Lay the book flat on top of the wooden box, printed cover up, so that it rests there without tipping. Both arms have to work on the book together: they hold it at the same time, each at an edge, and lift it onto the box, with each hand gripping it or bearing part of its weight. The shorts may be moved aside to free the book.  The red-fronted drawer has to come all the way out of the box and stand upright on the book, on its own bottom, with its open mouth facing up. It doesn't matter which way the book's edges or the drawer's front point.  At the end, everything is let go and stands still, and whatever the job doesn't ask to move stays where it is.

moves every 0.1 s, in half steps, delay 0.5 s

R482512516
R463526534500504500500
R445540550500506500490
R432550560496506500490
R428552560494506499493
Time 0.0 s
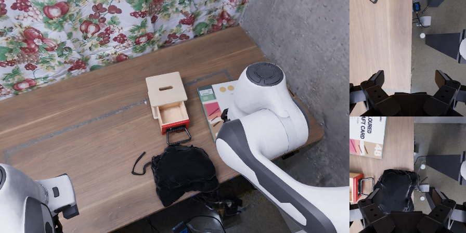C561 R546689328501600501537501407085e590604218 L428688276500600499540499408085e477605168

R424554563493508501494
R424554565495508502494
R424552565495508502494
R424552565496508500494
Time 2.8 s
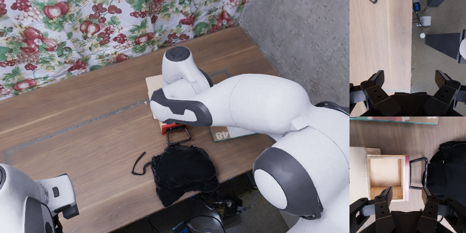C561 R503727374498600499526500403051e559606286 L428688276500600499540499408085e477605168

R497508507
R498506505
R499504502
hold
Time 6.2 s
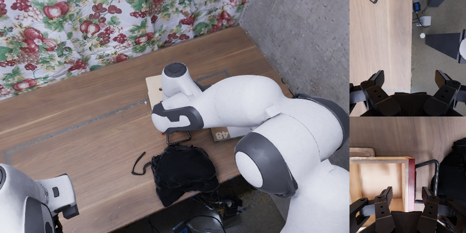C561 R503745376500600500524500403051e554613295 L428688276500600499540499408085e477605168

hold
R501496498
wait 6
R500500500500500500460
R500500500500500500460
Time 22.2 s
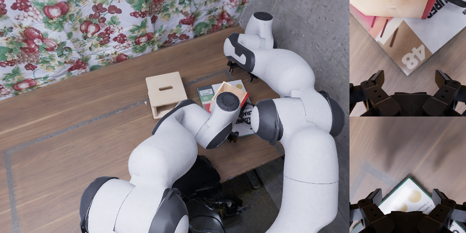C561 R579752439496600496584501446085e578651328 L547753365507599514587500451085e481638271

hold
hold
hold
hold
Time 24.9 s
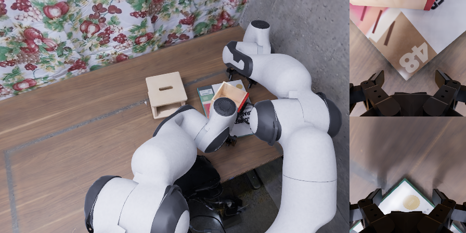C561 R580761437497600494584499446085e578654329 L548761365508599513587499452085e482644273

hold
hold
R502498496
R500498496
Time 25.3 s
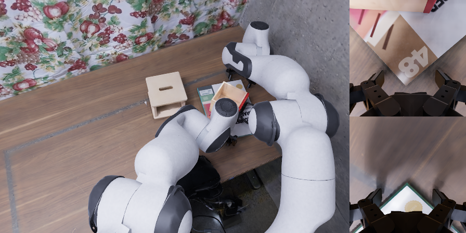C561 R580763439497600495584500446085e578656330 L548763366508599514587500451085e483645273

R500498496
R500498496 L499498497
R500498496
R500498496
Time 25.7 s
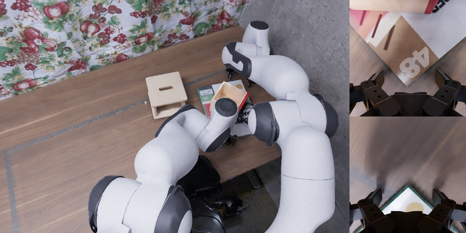C561 R580763440497600496584500446085e578657330 L548763366508599514587500451085e483645273

R500498496
R497502492499500502484 L502502501498498499484
R496504489499500502484 L503504503498498499484
R496504489499500502477 L503504503500498500477
R496504489500500500486 L503504503500498500487
R496504489500500500490 L503504503500498500490
R499506488 L503504503
R501508487 L503504503
R501508487 L503504503
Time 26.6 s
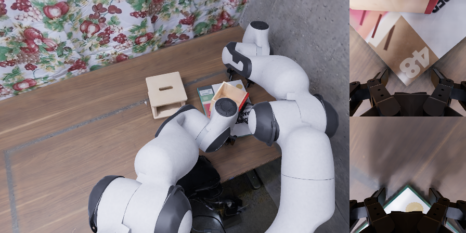C561 R580763439497600496584500446069e578657330 L548763366508599514587500451069e483645273

R501508487 L503504503
R501508487 L503504503
R501508487 L503502503
R501508487 L503502503
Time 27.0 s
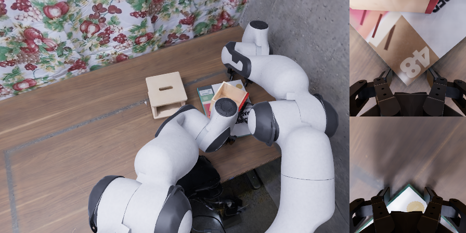C561 R579762440497600496584500446059e578657330 L548763366508599514588500452059e483645273

R501508487 L503502503
R499508487496502500492 L503502503500500500491
R499508487496502500492 L503502503500500500491
R499508488495500502493 L503504503500500500493
R494512484495500502500 L502506505
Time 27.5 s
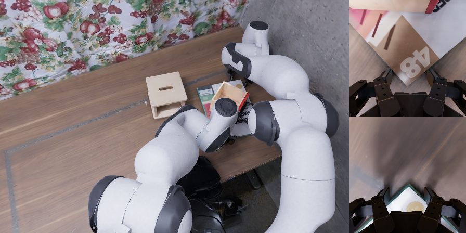C561 R579762440497600497584501446059e578656329 L548763366508599514588500452059e483645273

R494510484495500502500 L502506505
R492512483493500501500 L502506505
R492512483493500501500 L502506505
R492512483493500501500 L502506505
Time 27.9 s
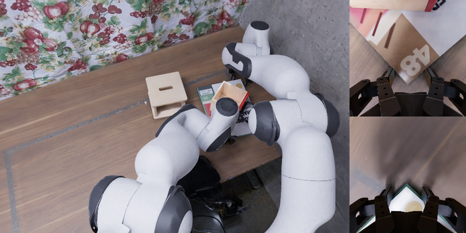C561 R580762440498600498584501446051e578655329 L548762366507599513588500452051e483645273

R492512483493500501500 L502506505
R492512483493500501500 L501506507
R492512483493500501500 L501506507
R492512483493500501500 L502506505
R492512483493500501500 L502506505
R492512483493500501500 L501506507
R492512483493500501500 L501506507
R492512483493500501500 L501506507
R492512483493500501500 L502506505
R492512483493500501500 L502506505
R492512483493498501500 L501506507
R492512483493498501500 L501506507
R492512483493498501500 L502506505
R492512483493498501500 L501506507
R492512483493498501500 L501506507
R488500477492498503500 L505492513503500497500
R484488471489498504500 L509478519504500495500
R479472463486498507500 L512456527507500494500
R475456456483498508500 L516434533510500493500
R483430453485502509460 L515410535512504492460
R492404453485506509460 L514384537515508491460
R497384453487510510460 L514364539517512490460
R496376448489512510490 L507354538519516491490
R493378442489514510490 L500352535519518491490
R485382439489514510490 L493356530519518491490
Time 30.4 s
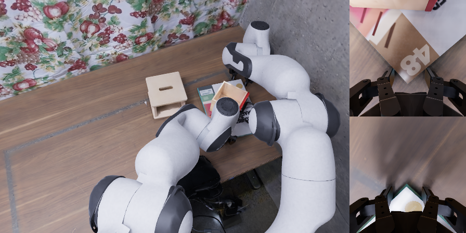C561 R581761440498600498584501445050e579654329 L548762366507599513588500452051e483644273

R478386436488514512490 L488360527520520489490
R474388434488514512490 L486362527520520489490
R467390435490514513490 L482362527521522487490
R460390437490514513490 L477362527522522485490
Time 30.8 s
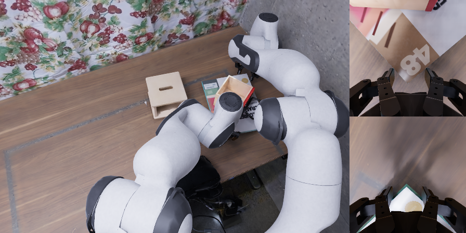C561 R587748440498600501580502440050e580647326 L550751368508598516585502448051e482640271

R438402442492512514490 L463376530522520485490
R416414448492510514490 L450388530522518485490
R393434455492506514490 L439408530520514485490
R377448462490504513490 L435422528520512485490
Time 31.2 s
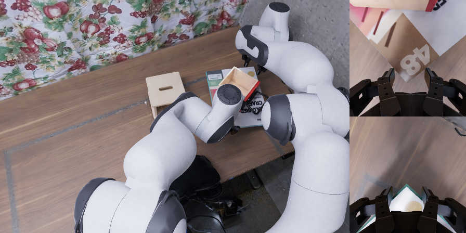C561 R590735438498600503575504434049e581637322 L547739370510598520581504441050e479633268

R367458466490502513490 L436432527518510484490
R365464469490500513490 L440436526518508484490
R366466472491500511490 L445438526518508484490
R367466475493498512490 L449436526518508484490
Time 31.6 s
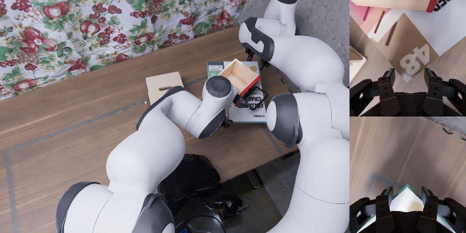C561 R588725437498600506570506429048e580631318 L537730373512597523576506435049e473628265

R365464478493498512490 L451436527518508484490
R364464482493498512490 L452436529520506485490
R362464486494498513490 L454436530520506485490
R359466488495498511490 L456438531520506485490
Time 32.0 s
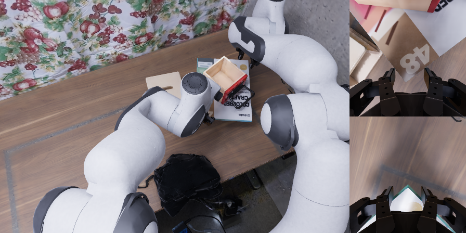C561 R576724437497600506568506427047e576630317 L522729375513596524574506433048e466624263

R358468490495496511490 L459438530520506485490
R356470494493496510490 L459440530520506485490
R355474498493496510490 L460440531521506483490
R354476499493496510490 L463440530520506485490
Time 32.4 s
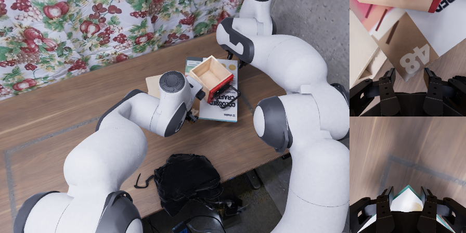C561 R564723437497600506566507425046e572630317 L508729377514596524573507432047e460623262

R355478498493496510490 L463442530520504485490
R356476500494496508490 L466444529520504485490
R358476499494496508490 L467448529520506485490
R358476501494496508490 L467450529519506486490
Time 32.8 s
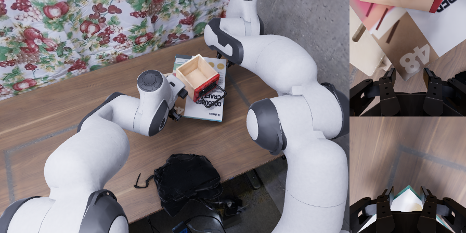C561 R552722438496600508565508424045e568631317 L494729379515596526572507431046e454622261

R358480501494498508490 L469456532519506486490
R359482502494498508490 L470464533519506486490
R381498502494498508490 L485484529517506486490
R402512505494496508490 L500502524517506486490
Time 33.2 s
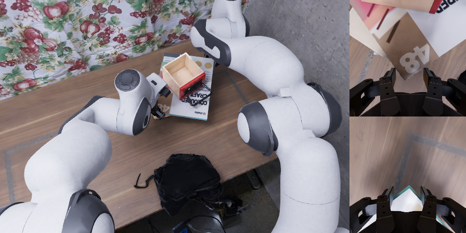C561 R539722439496600508564509424045e563634318 L481728381516595527571508430046e448622260

R428518505494496508490 L522510520516506488490
R447518505494496508490 L534512517515506487490
R458506510498496505516 L536508512513506490514
R461492514500496504516 L531500509511504494514
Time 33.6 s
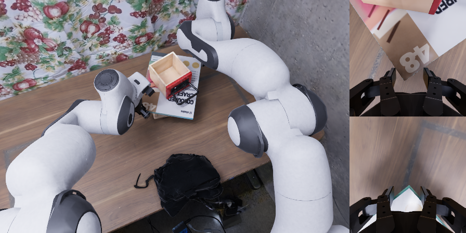C561 R527724440495600509563510423044e559639320 L468729382517594529571509430046e443623259

R460484515502496505518 L528498506511504496517
R463484519504498506512 L525508498505504498510
R471484522505498504500 L517510492
R475484526505498504521 L509510489503504499521
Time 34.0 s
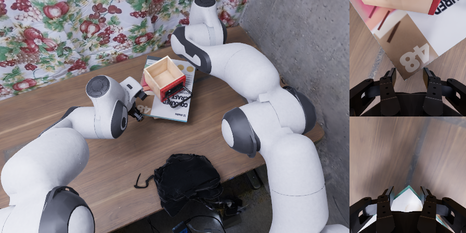C561 R524731440496600507564508423043e557643322 L465735383519594530571508430044e440625260

R480486531505498502521 L506512487500504500521
R483486534505498502518 L501516483500504500518
R490486537508498501510 L494516480499502502509
R492482538508498501500 L494512480
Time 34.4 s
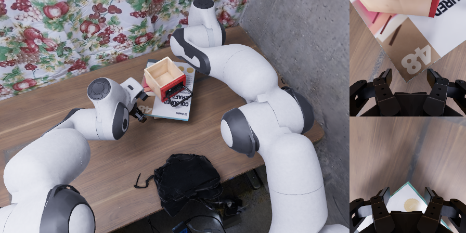C561 R524732440496600507564508423060e557644322 L466735384520593532571509430060e440627261

R493480536508498501500 L495506481
R493478536508498501500 L499504482
R493478536508498501500 L502502481
R493478536508498501500 L502502481
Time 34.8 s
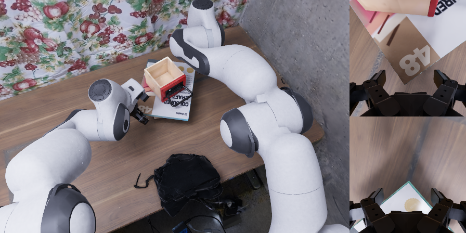C561 R523733440496600506564507424081e556645323 L467737384520593532571509430080e440627262

R491478535508498501500 L502500481
R492476534507500503500 L502500481
R491472531505500502500 L499500482
R493468525505500502500 L498496484
R494468519 L497492488
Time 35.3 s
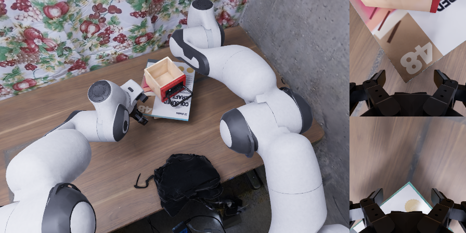C561 R523734441496600507564507424081e556646323 L466738384520593532571509430080e440628262

R495476511 L498490490
R497486503 L500492496
L499496497
R500504496
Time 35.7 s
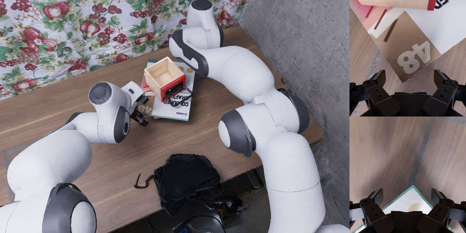C561 R523734443496600508564509424081e556648324 L467739383520593532570509429080e441627262

R500506496
R500504496 L502504501
L501504503
L501502503
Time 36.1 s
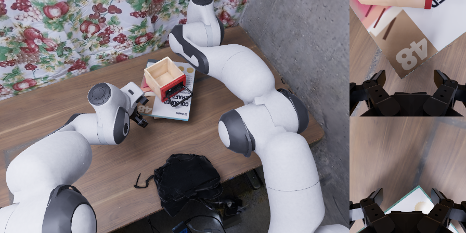C561 R522730445496599510564510424081e556649324 L466738382519593532570510429080e441626261

L501502503
L501502503
L501502503
L501502503
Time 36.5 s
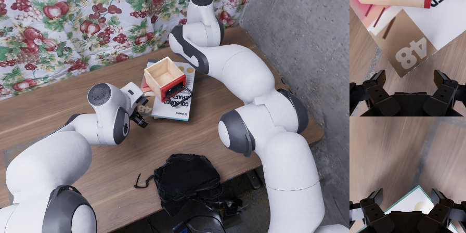C561 R522731445496599509564510424081e556650324 L466738381519593532570510429080e441626260

R517488512 L488492484
R533478525 L475482463
R548464525 L469468436
R554456521 L469454417
R548460515 L475448413
R548454495 L484438397
R551442479 L491432385
R547440468 L497436387
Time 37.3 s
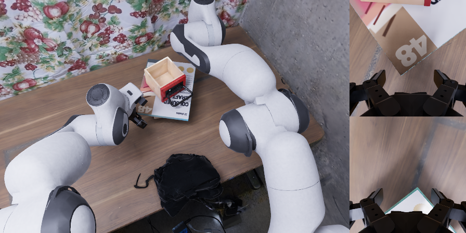C561 R525729446496599509564510423081e557649325 L465738380520593532570509429080e441624259

R544442460497494501500 L495444391
R528458462497494501500 L494462419499500506500
R514476469 L493480447499500506500
R502492475 L496492470
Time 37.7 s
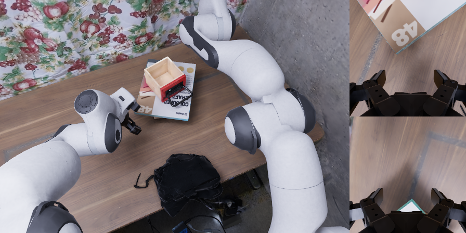C561 R534723449496599511563511423081e561647325 L461730368522592532570508429080e440616249

R499500482 L499498482
R499502488 L500498489
R500498491 L500498491
R500494496 L499496493
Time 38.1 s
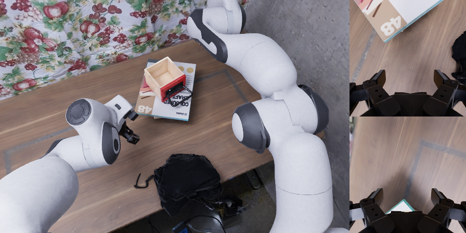C561 R540716447496599511563511423081e563641322 L461724358521593531570508429080e443608240

R499494497 L498496495
R498494499 L499496497
hold
hold
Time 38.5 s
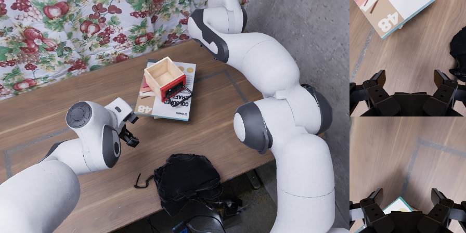C561 R540716445496600509564509424081e564639321 L461723356520593531570509429080e445607237

R497502501
R499504502
hold
hold
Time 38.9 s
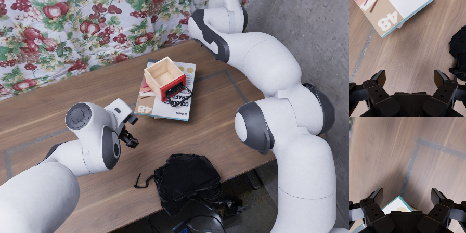C561 R540715444496599510565510425081e564637320 L460723355520593531570509429080e445606237

hold
hold
hold
hold
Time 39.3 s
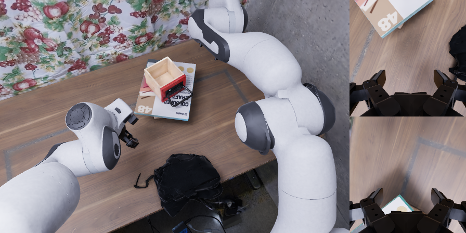C561 R540716444495599510565511425081e564637320 L461723355519593531570509429080e445606236

hold
hold
hold
hold
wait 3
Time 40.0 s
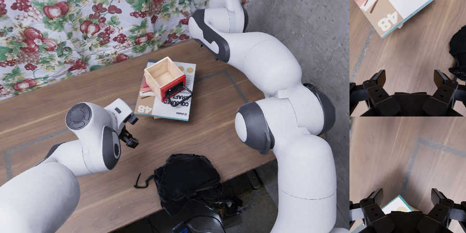C561 R540716444495599510565511424081e564637320 L461723355519593531570509429080e445606236

hold
hold
hold
hold
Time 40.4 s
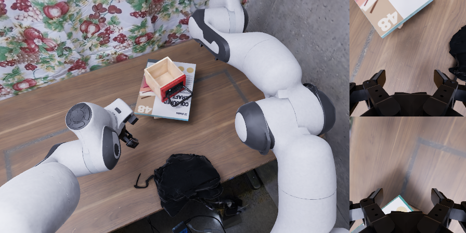C561 R540716444495599510565511424081e564637320 L461723355519593531570509429080e445606236

hold
hold
hold
hold
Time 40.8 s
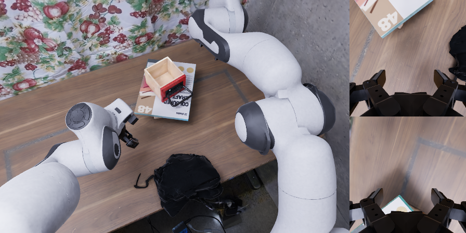C561 R540716444495599510565510424081e564637320 L461723355519593531570509429080e445606236

done
